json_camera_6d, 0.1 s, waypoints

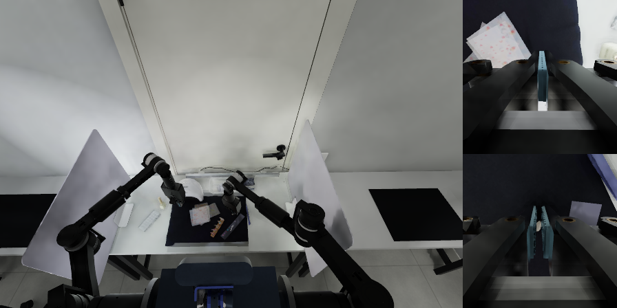R 15 340 1282, 9 53 84, 83 43 -36, 5. L -277 272 1184, 2 60 80, -97 -18 16, 0. Camera 1206, 0 -66 -75
{"right": {"position": [0.015, 0.340, 1.282], "rotation": [0.557, -0.728, 0.399, 0.825, 0.432, -0.364], "gripper": 0.005}, "left": {"position": [-0.277, 0.272, 1.184], "rotation": [-0.240, 0.776, -0.583, -0.971, -0.179, 0.161], "gripper": 0.000}}

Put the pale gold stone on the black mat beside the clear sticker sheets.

{"right": {"position": [0.014, 0.337, 1.276], "rotation": [0.560, -0.726, 0.398, 0.823, 0.435, -0.365], "gripper": 0.004}, "left": {"position": [-0.278, 0.271, 1.185], "rotation": [-0.229, 0.783, -0.578, -0.973, -0.168, 0.158], "gripper": 0.000}}
